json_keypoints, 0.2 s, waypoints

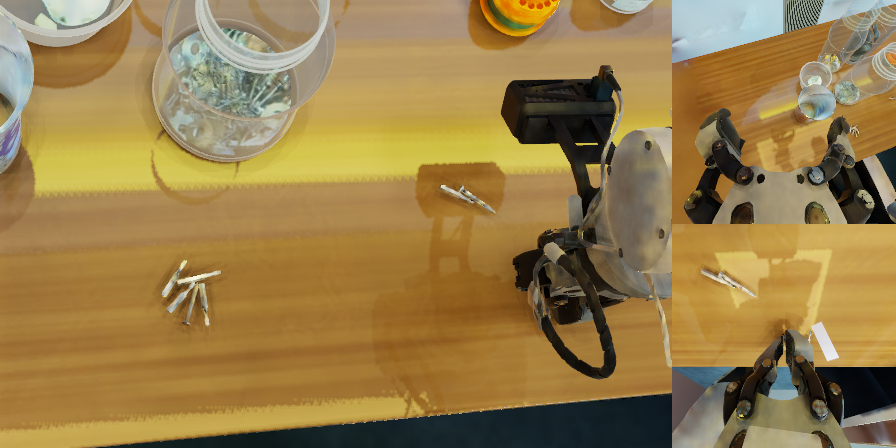R 280 -159 12, 0 0 -100, 6 -100 0, 3. L 358 335 218, 79 -24 -57, -27 -96 2, 120. Camera 138 193 847, 21 -23 -95, -5 -97 22
{"right": {"points": [279.8, -159.1, 132.1, 279.2, -147.7, 12.1, 280.4, -170.3, 12.1]}, "left": {"points": [263.4, 363.6, 285.6, 338.9, 267.7, 219.1, 377.3, 402.5, 216.1]}}

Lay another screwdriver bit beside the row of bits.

{"right": {"points": [282.3, -158.8, 132.2, 282.2, -148.8, 12.2, 283.3, -168.8, 12.2]}}
